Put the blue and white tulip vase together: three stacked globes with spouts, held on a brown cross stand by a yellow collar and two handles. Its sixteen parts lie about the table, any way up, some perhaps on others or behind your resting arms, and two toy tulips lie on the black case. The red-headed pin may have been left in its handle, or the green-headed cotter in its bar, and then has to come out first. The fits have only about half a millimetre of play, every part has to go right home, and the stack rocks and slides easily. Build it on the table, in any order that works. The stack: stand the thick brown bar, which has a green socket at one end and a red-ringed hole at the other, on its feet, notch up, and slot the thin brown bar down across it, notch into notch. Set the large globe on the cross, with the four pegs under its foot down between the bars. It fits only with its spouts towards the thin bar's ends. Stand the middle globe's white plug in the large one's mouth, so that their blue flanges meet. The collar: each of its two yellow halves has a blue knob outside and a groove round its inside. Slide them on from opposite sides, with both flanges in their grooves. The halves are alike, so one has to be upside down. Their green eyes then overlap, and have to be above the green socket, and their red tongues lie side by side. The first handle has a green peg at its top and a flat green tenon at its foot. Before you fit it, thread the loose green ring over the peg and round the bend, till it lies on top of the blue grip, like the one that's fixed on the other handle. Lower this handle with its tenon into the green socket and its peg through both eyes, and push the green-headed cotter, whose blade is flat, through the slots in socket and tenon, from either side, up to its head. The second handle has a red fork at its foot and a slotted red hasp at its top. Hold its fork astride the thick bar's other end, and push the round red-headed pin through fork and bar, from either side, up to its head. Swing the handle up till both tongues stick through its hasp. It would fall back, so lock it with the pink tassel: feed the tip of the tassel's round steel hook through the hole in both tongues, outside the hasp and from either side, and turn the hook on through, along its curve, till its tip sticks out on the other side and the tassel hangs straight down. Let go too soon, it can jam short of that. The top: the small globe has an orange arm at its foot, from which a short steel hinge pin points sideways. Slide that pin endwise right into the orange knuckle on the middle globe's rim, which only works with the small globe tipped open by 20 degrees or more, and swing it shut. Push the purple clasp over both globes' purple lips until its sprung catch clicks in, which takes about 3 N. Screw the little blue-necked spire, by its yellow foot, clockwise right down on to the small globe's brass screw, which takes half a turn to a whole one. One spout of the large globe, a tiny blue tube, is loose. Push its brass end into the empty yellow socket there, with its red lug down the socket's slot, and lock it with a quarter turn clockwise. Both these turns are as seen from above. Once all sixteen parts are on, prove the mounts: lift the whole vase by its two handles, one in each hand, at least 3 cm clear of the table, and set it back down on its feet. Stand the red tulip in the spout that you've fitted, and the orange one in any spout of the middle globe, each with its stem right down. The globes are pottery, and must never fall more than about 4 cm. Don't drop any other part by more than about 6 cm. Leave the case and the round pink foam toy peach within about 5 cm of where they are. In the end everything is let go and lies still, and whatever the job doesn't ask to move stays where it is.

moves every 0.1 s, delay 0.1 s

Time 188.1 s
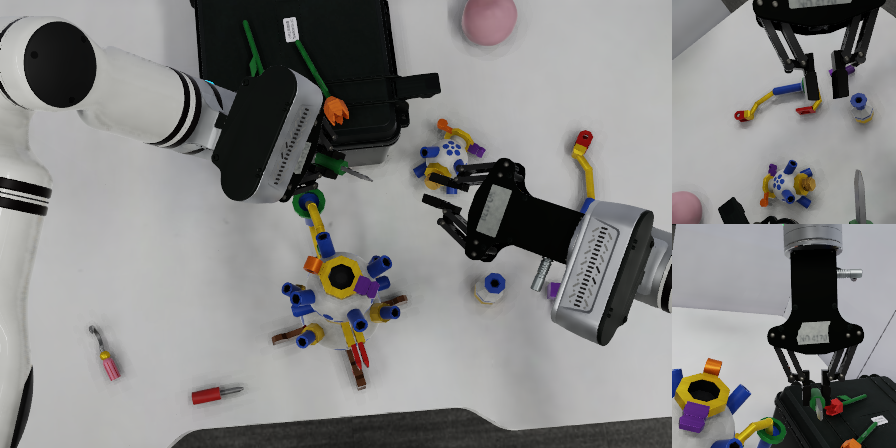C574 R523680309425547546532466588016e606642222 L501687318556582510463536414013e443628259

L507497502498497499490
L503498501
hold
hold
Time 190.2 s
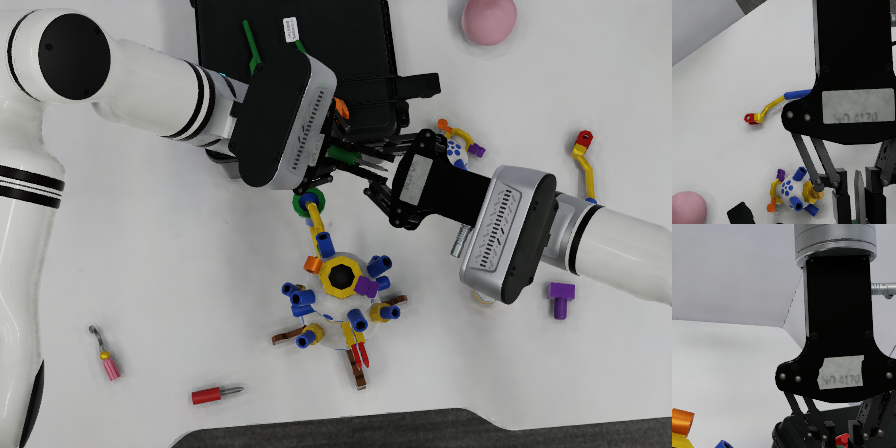C574 R507683317423545546532466588016e596645232 L504686319557582510467534412013e445627260

R499500499500500500485
R499500499500500500493
hold
hold
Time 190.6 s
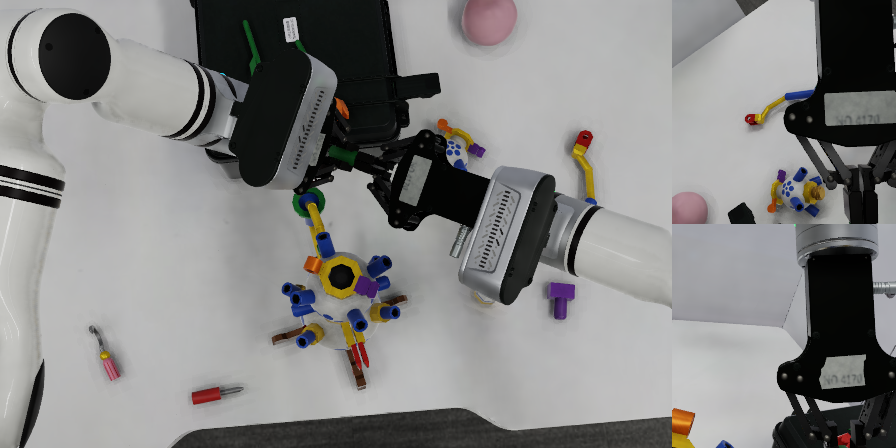C574 R507684317423545546533466588004e596646232 L504685319557582511467534412013e445627260

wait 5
L499500500500500500514
L499500500500500500512
L499500500500500500509
hold
L497496500
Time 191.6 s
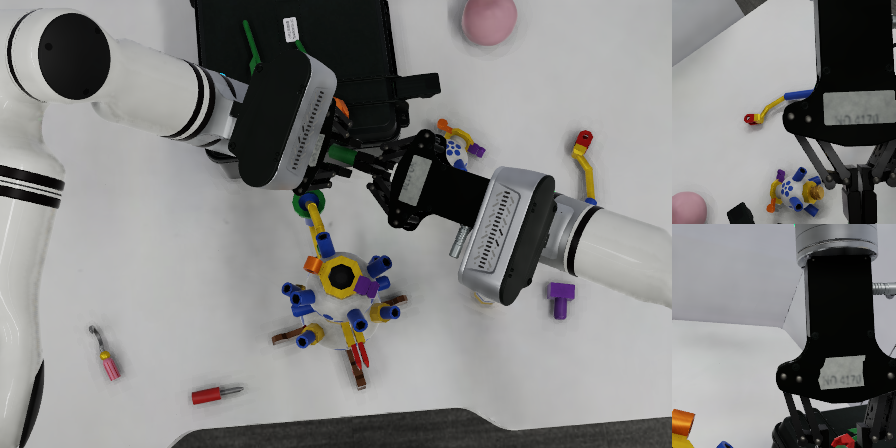C574 R506683317423545546533466588004e596646232 L504686319557582510467534412024e445627260

L495492499
L492488499
L491486499
L490484500
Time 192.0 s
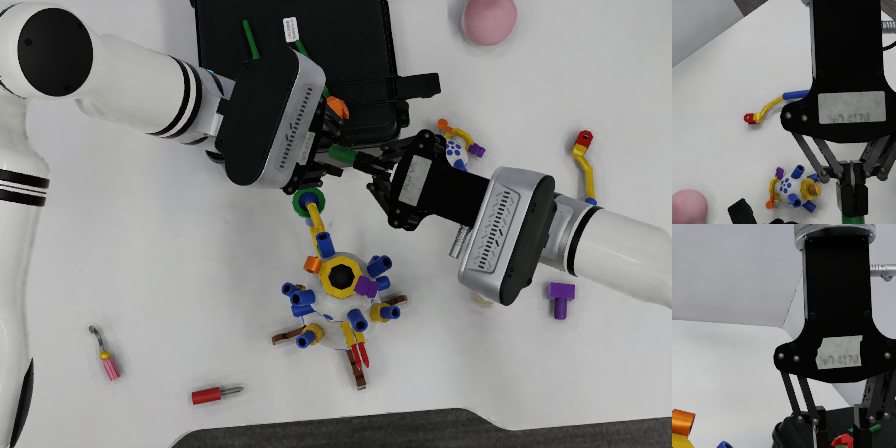C574 R506683317423545546533466588004e596646232 L501682319557582510467534412024e444627260

L490483499
L493488499504504499500
L497494500507508499500
L499496499509511499500
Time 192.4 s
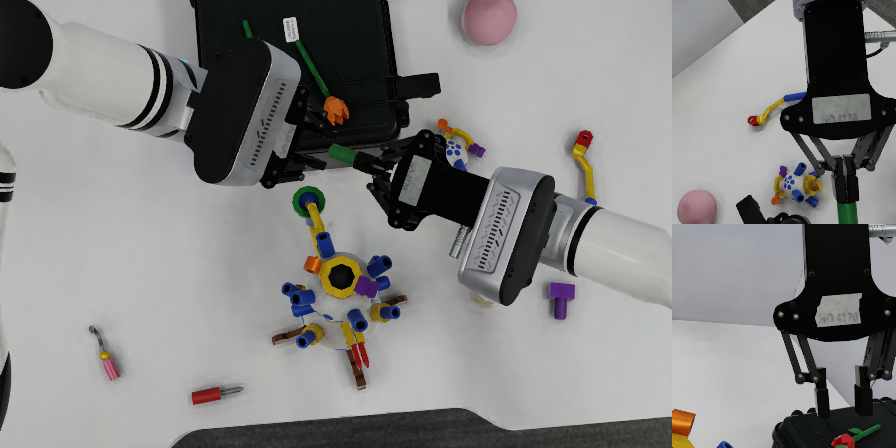C574 R506683317423545546533466588004e596646232 L498677318557581511463538415024e441626260

L499494499512514498500
L498492499515518498500
L497491499517520498500
L498490499518520498500
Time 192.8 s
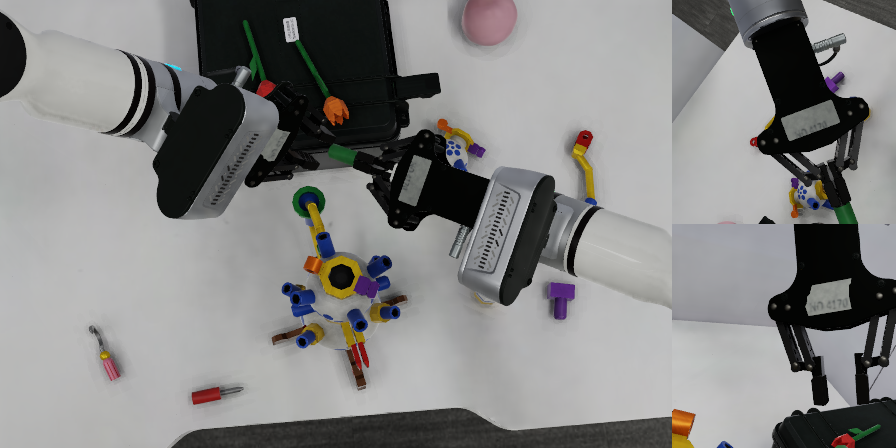C574 R506683317423545546533466588004e596646232 L497674317561578512445553435024e438627258

L498491499519519498500
L498491499519519498500
L497492499519519499500
L498491499520519499500
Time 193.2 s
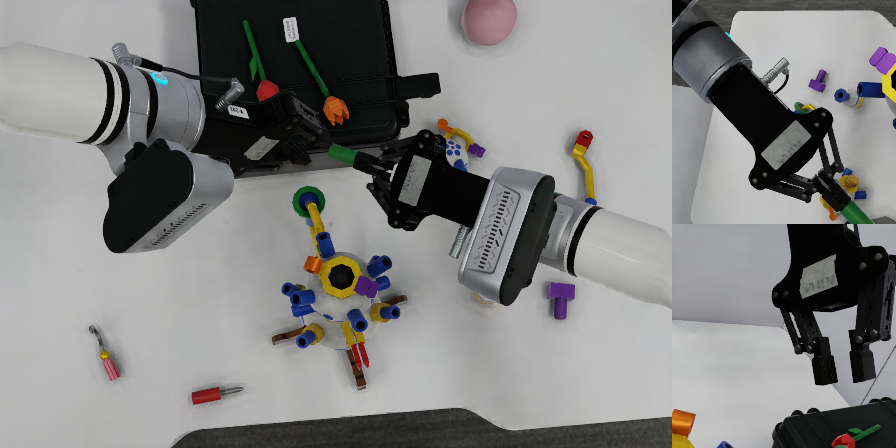C574 R506683317423545546533466588004e596646232 L496671316566574515431567472024e434629256

L498491499520519499500
L498491499520518499500
L498490499520518499500
L498490499521518499500
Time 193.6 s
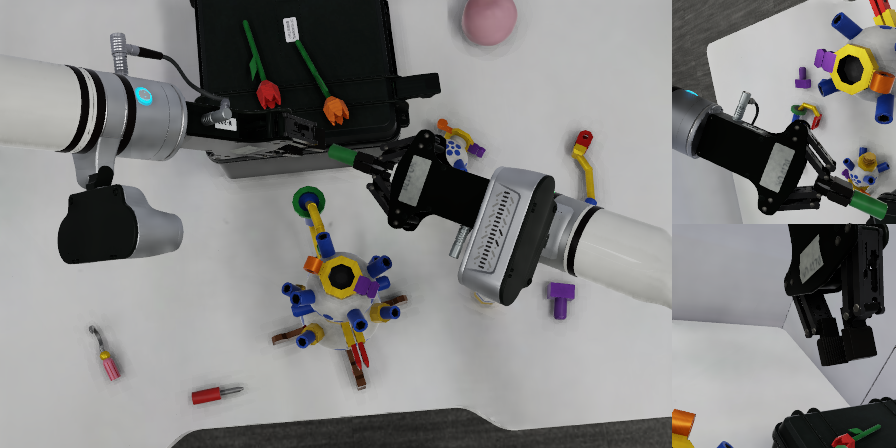C574 R506683317423545546533466588004e596646232 L495667316570569517429569514024e431630254

L497490500521517499500e498506494
L497491499521516499505e499507494
L499492498521517499505
L499491498522517499500
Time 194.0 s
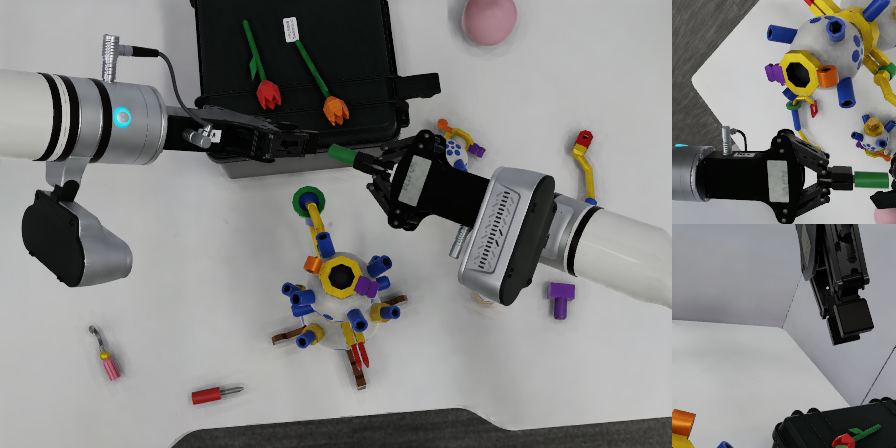C574 R506683317423545546533466588004e596646232 L494664315574564519437557553026e429632252

L497490499522515499500
L497490499523515499500
L498490499523515500500
L498490500523514500500
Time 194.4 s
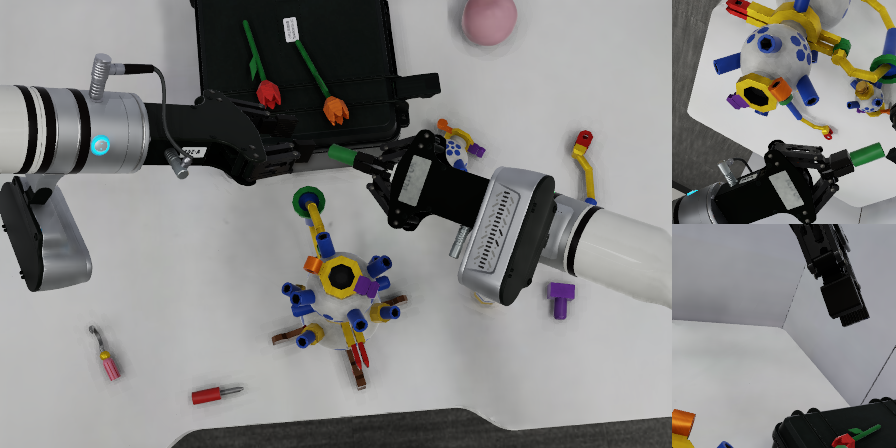C574 R506683317423545546533466588004e596646232 L493660314578559521454533583028e427633249

L497489500523514500500
L497490500523514500500
L498490499523513500500
L498491499520511500500
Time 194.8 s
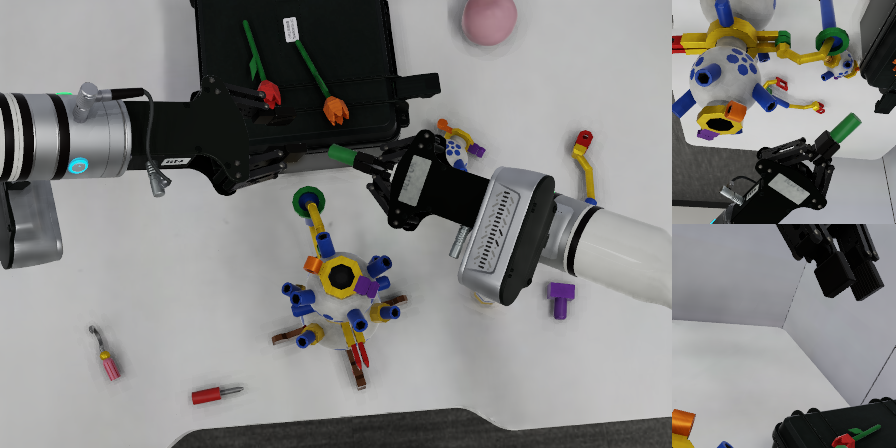C574 R506683317423545546533466588004e596646232 L493657313582553522474499597028e425634247

L498492500518510500500e502504497
L498493500515508500500e503504498
L500495499513506500500
L500495499510505500500
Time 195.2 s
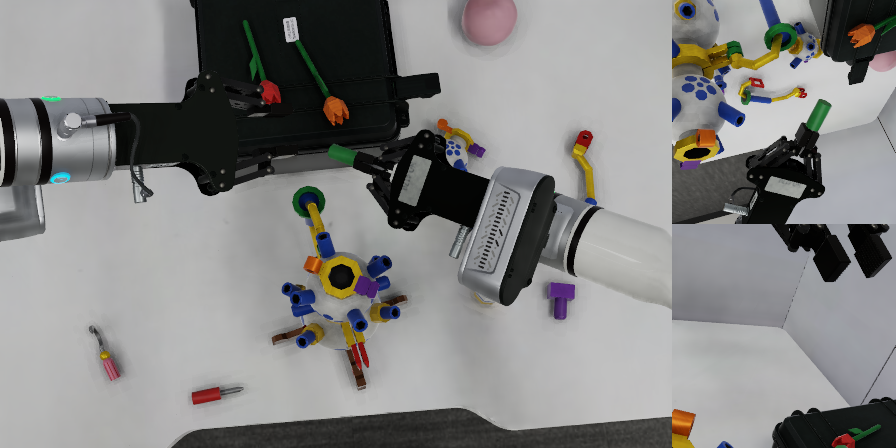C574 R506683317423545546533466588004e596646232 L492654313584549524488474596028e425635246

L500496500507504500500
R500494500500496499497 L500497501504502500500
R500487500500492499497 L500498500
R502477502500488499497
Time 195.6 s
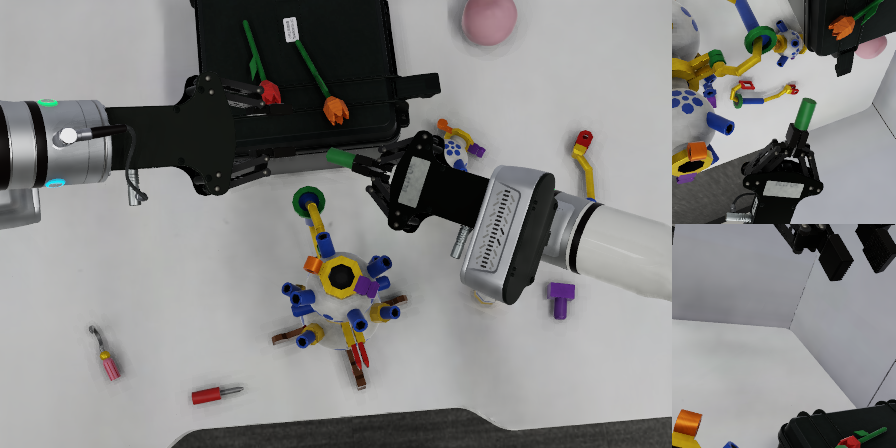C574 R506682317422545542529466589004e597644235 L491653313584548524493466594028e425635245

R503473501499486498497
R503469502500485498497
R502469501501484499497
R502473501500485499497
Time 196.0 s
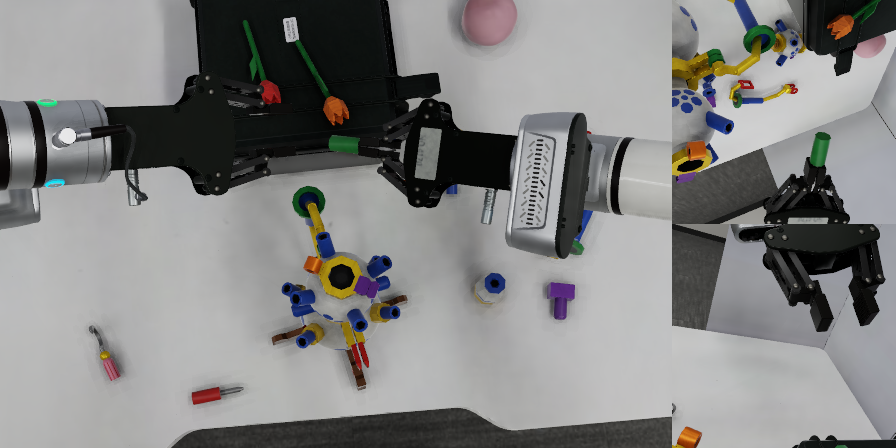C574 R507672317415547526510466593004e599636247 L491653313584548524493466594028e425635245

R501476501500488499497
R500481501500491500497
R500485501500493500497
R501492501500496500497
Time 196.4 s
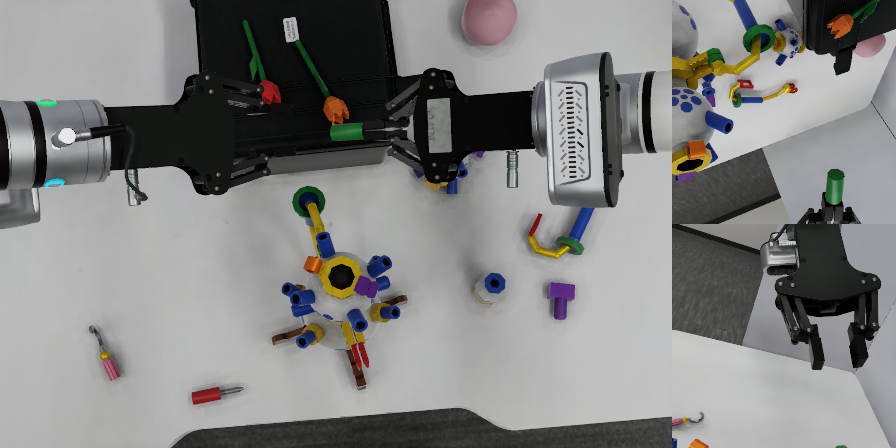C574 R508663317413547512494466594004e598628257 L491653313585548524493465594028e425635245

R500496502
hold
hold
hold
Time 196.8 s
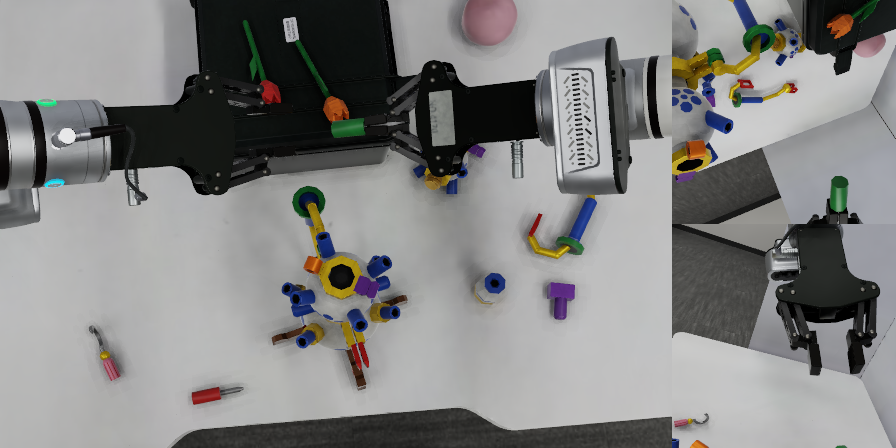C574 R508662317412547510492466594004e597626259 L491653313585548524493465594028e425635245

hold
L504506503
L507512505
L511518506499499501500
L513520507
L515519507
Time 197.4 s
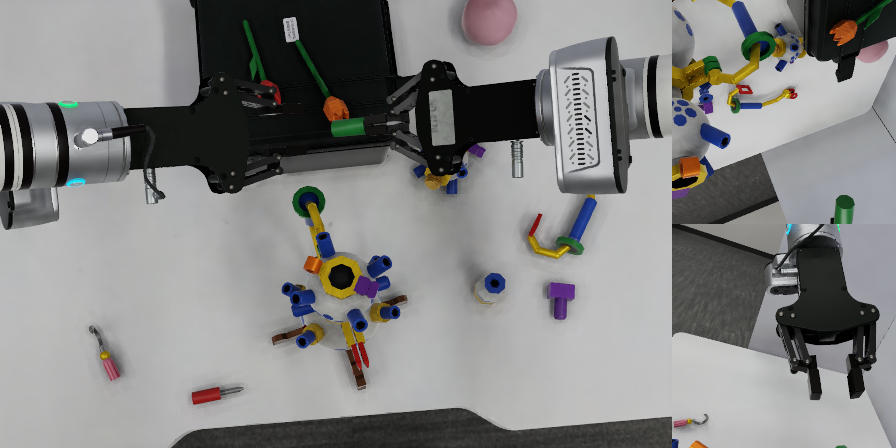C574 R508662317412547510492466594004e597626259 L494658315584548525492466594028e427636245

L516517507
L516513506
L515510504500499501500
L512507503
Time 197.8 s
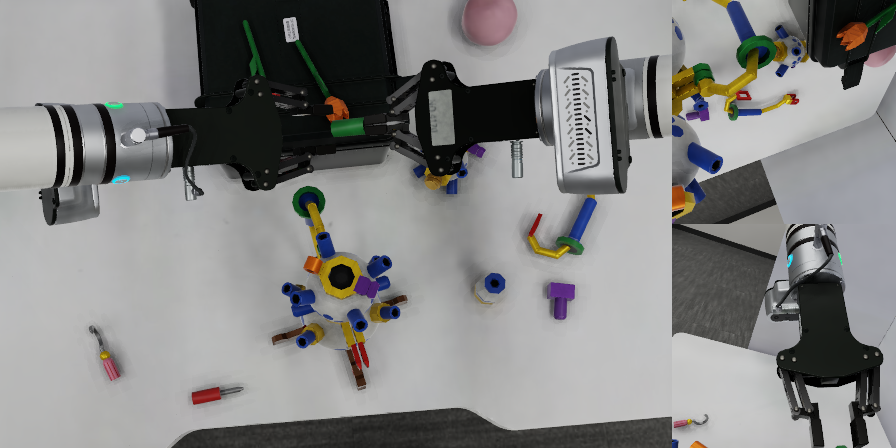C574 R508662317412547510492466594004e597626259 L500664317584548525492466594028e431638246

L510505502
L505503502
L502501501
L501501501500500500472
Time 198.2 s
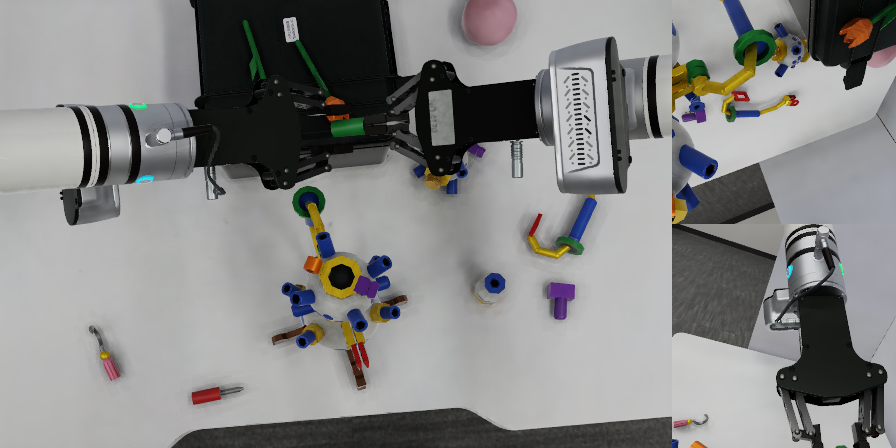C574 R508662317412547510492466594004e597626259 L503666318584549526491466594028e433639246

L501501501500500500472
L501500501500500500483
L501500500500500500488
L501500500500500500488
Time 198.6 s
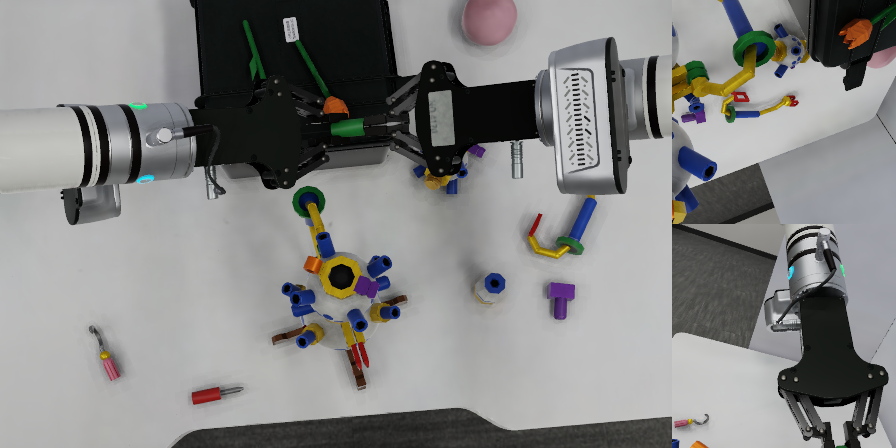C574 R508662317412547510492466594004e597626259 L503666318584549526491466594013e433639246

L501500500500500500488
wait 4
R500499500500500500514
R500499500500500500512
R500499500500500500509
hold
R504497499
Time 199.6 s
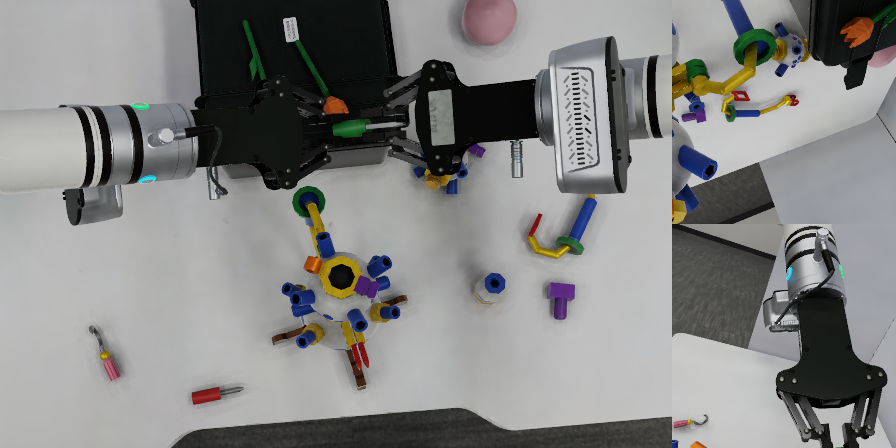C574 R508662317412547510492466594014e597626259 L503666318584549525491466594013e433639246

R509495498
R514494497
R516494497
R518493497
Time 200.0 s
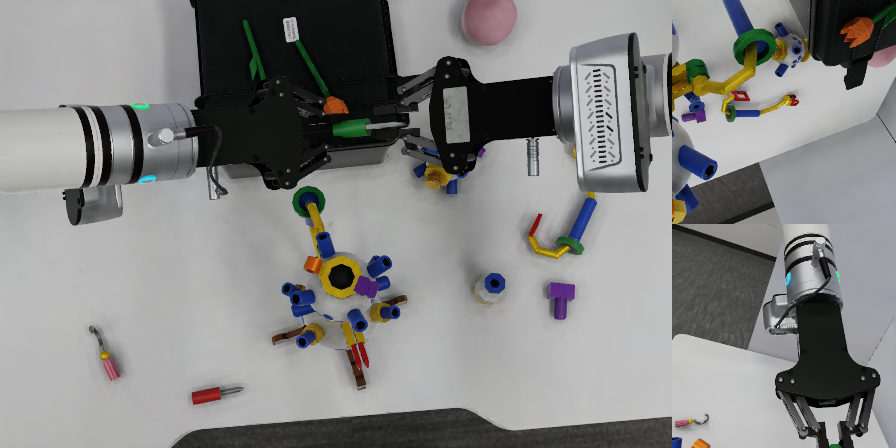C574 R511659317412547510492466594014e599625258 L503666318584549525491466594013e433639246

R519492496
R516499494496502499500
R512506492491503498500
R512512488486504497500 Le494498500
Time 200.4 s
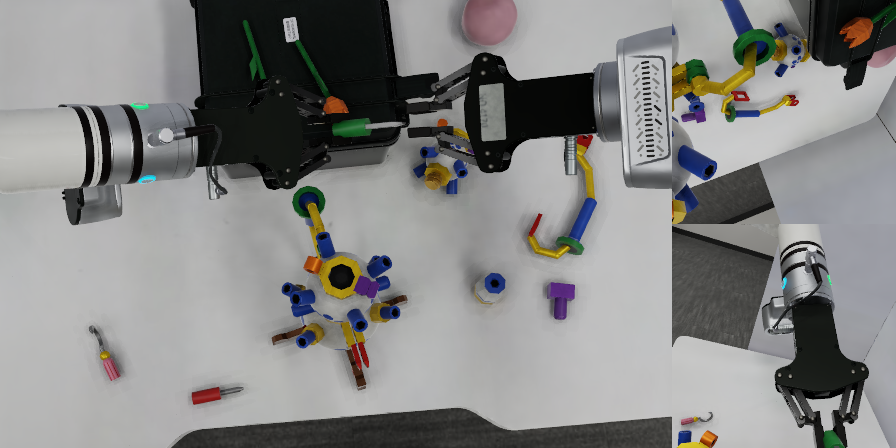C574 R517657315413548510494470595014e603624257 L503666318584549526491466594013e433638246

R515513486483505497500 Le494498500
R519518483480507496500
R521522481478508495500
R522525480478509495500
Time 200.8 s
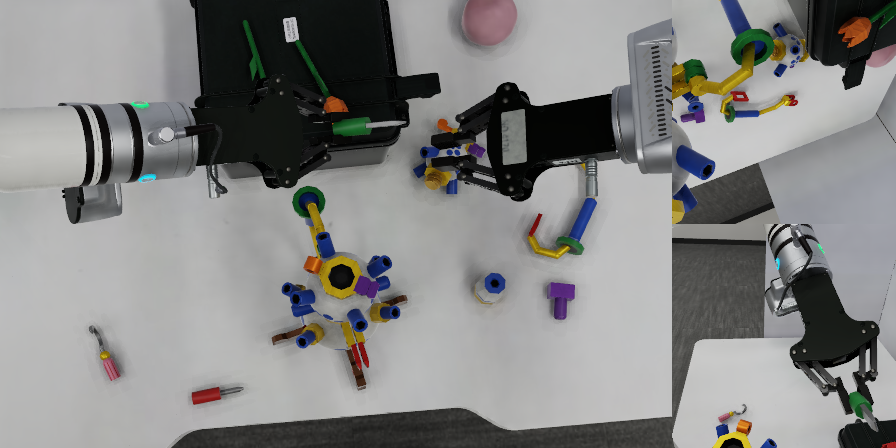C574 R522662311415553505501492600014e605622256 L503666319584549526491466593013e432638246

R521527481478509495500
R521530481479509494500
R520531482479510493500
R521533482480510493500e499507495
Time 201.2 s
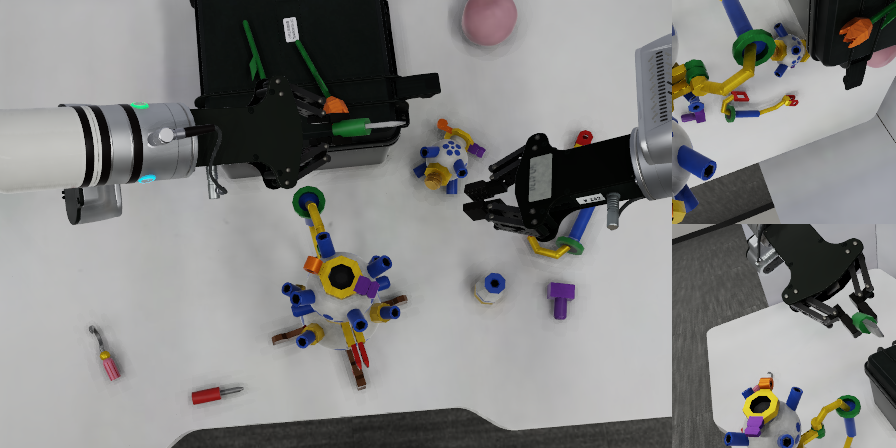C574 R531674303421562497517526595014e607622254 L503666318584549526491466594013e432638246

R521534482480510493500e497509496
R517538480480510493500
R516538481481510493500
R516538482483510494500
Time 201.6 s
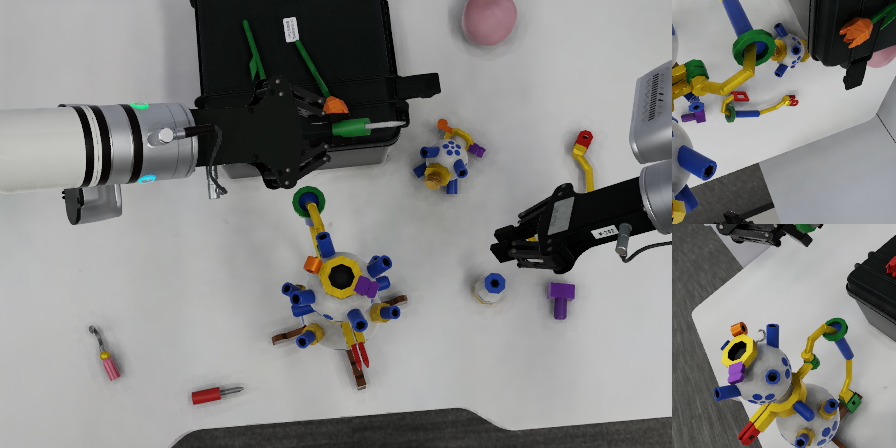C574 R539688296428569491535548581014e607624252 L503666318584549526491466594013e432638246

R516539483483510493500
R514538484485510493500
R511534487487508494500
R509529488489507496500
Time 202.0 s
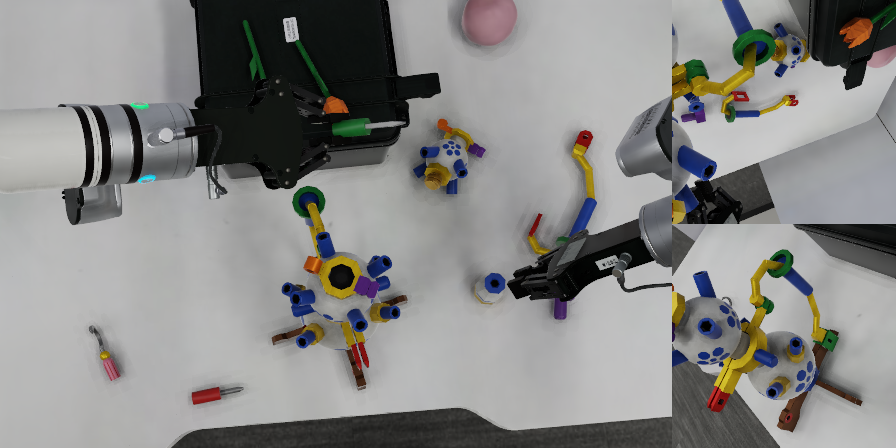C574 R546703291434573485551559563014e604627252 L503666318584549526491466594013e432638246

R507524490491506496500
R505518492494504497500
R504515493495503497500
R502508496497502498500 L493506498499500502490
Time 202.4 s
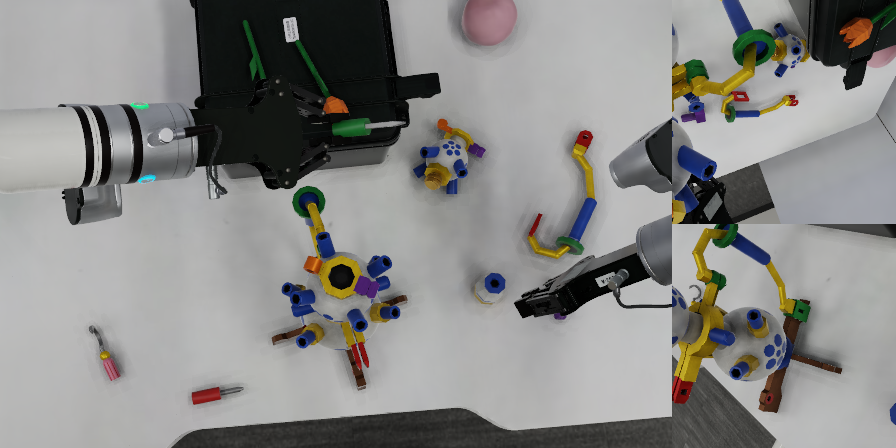C574 R549711288436575482559562552014e601628254 L503666318584549526491466594013e432638246

R500503498 L486512495497499503490
R500501498 L477521492495498505490
R500501498 L473527489494498507490
R500501498 L468534487492497508490
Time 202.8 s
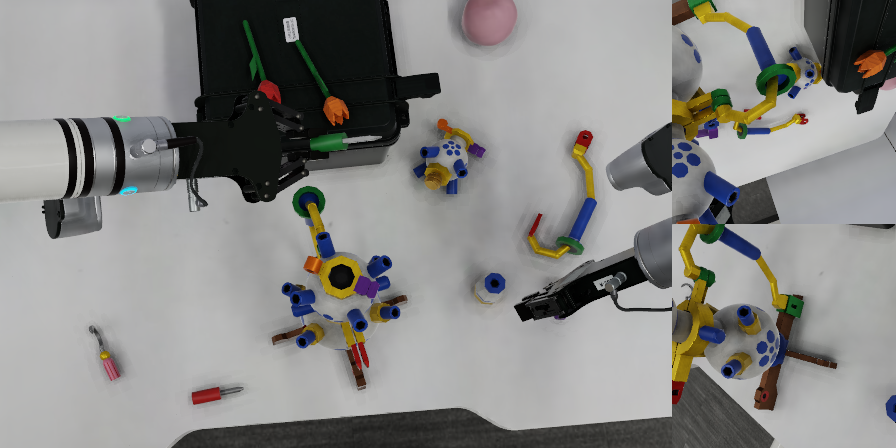C574 R549713287437576482560562550014e601629254 L497672316581554525491470595014e429638244

R500501498 L466538486491496509490
R501501498 L468543485491495510490
R501502498 L472544484492495510490
R501502498 L475546484492494510490
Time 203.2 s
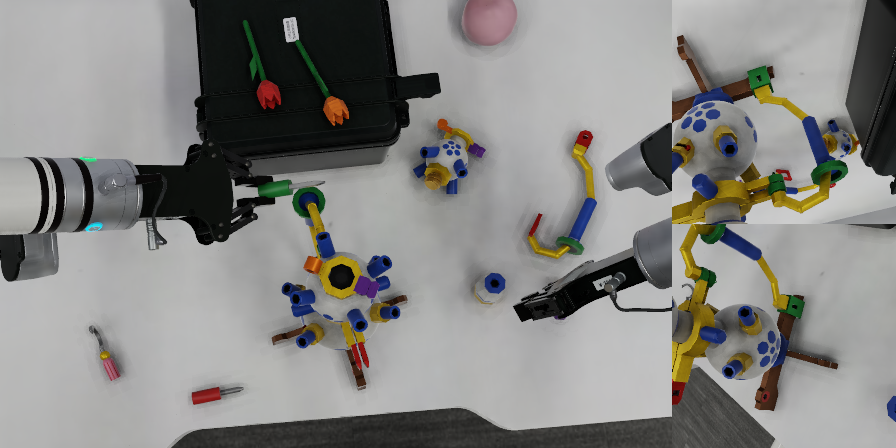C574 R549712287437575482560562550014e601629254 L484688310572566522488481597014e426640240

R501501498 L478547485492494510490
R501501498 L482549485492494509490
R501501498 L485550485492494509490
R501501498 L491551485492494509490
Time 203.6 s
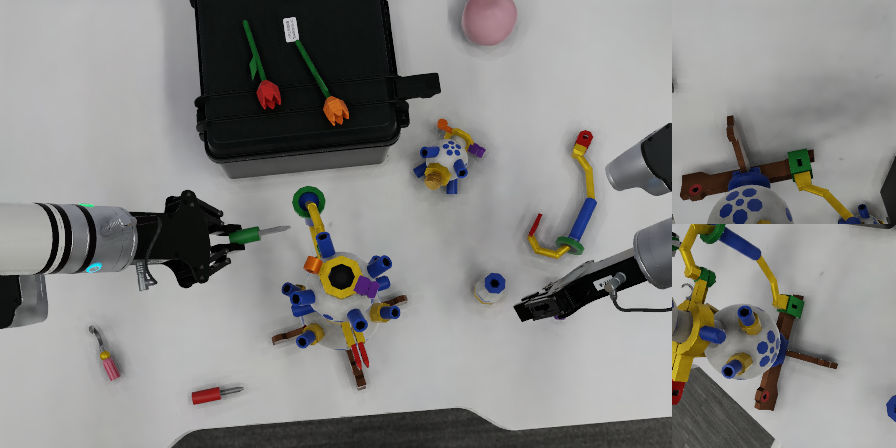C574 R549712287437575482560562550014e601629254 L475708303560578519481491598014e427643235

R501501498 L495550487493494509490
R501501498 L501546488494494508490
R501501498 L504542490496495506490
R501501498 L508535494497497504490
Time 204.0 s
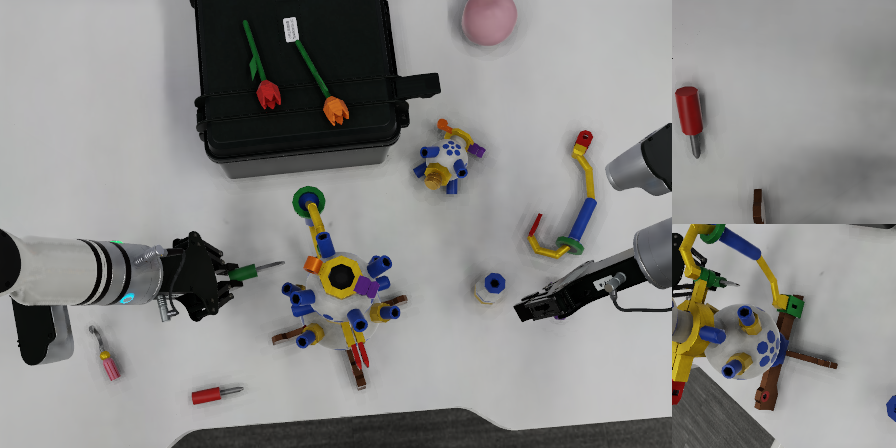C574 R549713287437575482560562550014e601629254 L474728298549586516472498596014e432645234

L509531498498498503490
L512521503
L511516502
L507507503
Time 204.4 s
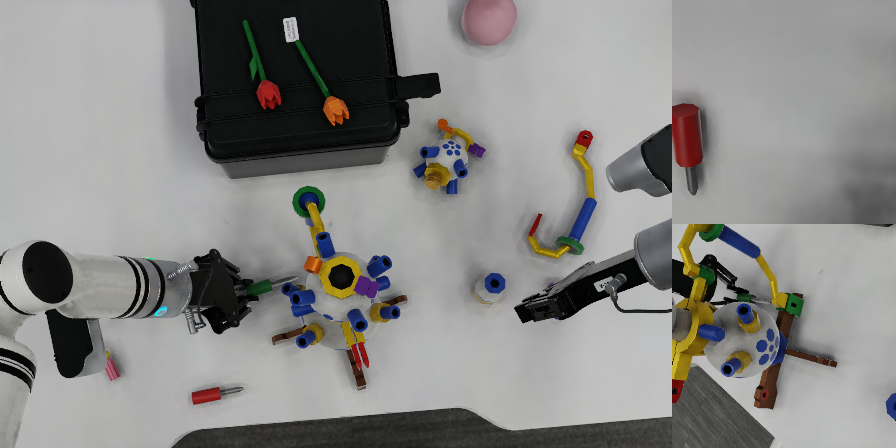C574 R549713287437576482560562550014e601629253 L477739297545588515470500595014e437646236

L503501502
L501499502
hold
hold
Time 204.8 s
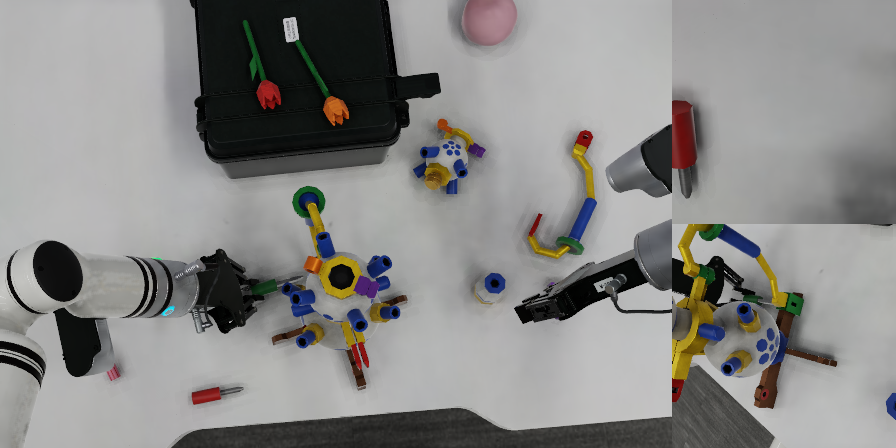C574 R549713287437576482560562550014e601629253 L478741298546588515470500595014e438646237

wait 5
R495495506501501499500
R490490511502502497500
R483482519504502495500
R480478523505503493500
R474471529507504491500
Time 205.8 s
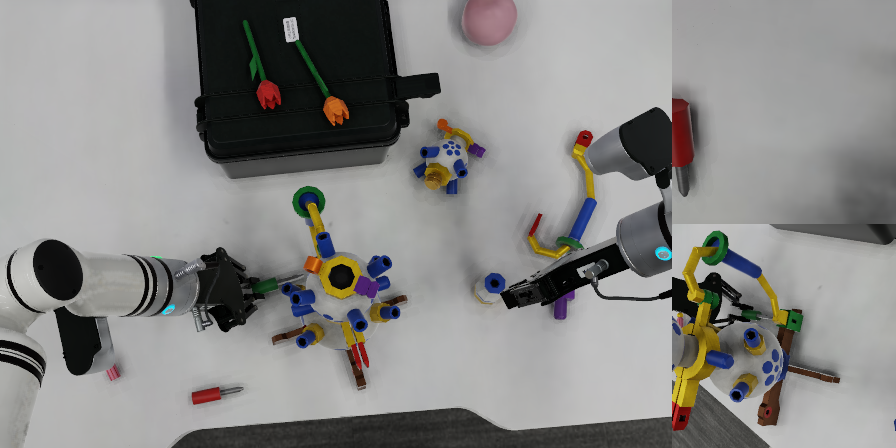C574 R544708291441579486566558548014e603627254 L478740298546588515470500595014e438646237

R470468530508504490500
R465467529509504490500
R463468526509505489500
R460469521509504488500
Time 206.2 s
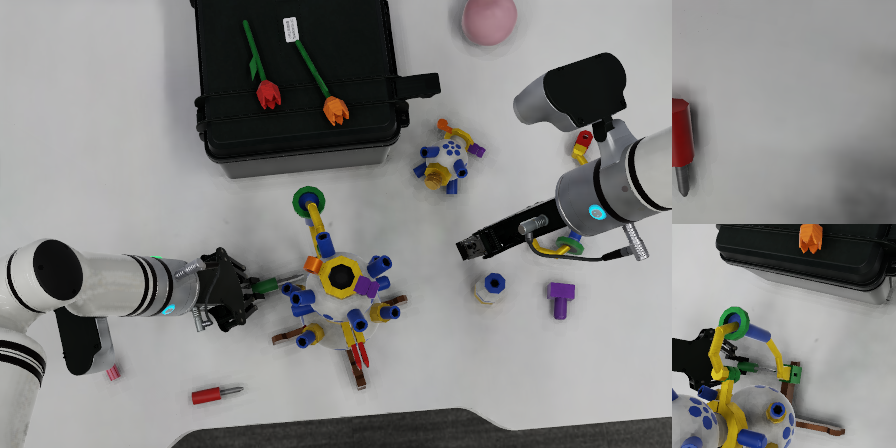C574 R532697301453588498578543545014e600621259 L478740298546588515470500595014e438646237

R458469519509504487500
R455472513508504486511e453483531
R453473508508504486511e442483529
R455480499507503488507
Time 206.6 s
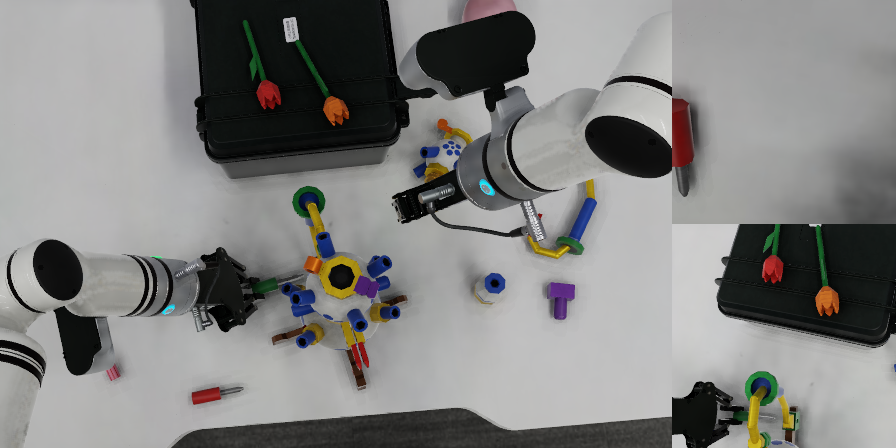C574 R517686307471595512590522538021e586614270 L478740298546588515470500595014e438646237

R458484494507502489500
R466489492505502490500
R469491491504501492500
R478495493503502494500
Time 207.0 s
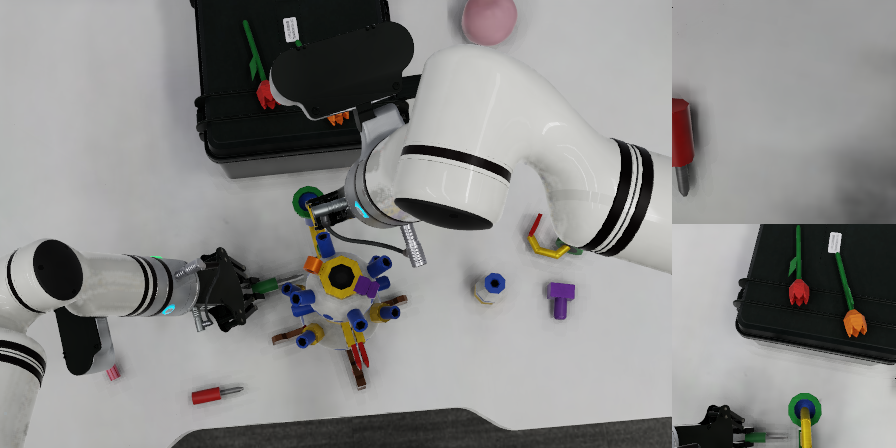C574 R503680305487597521594505534025e565608275 L478740298546588515470500595014e438646237

R482496493502501495500
R490498496501500497500
R494499498
hold
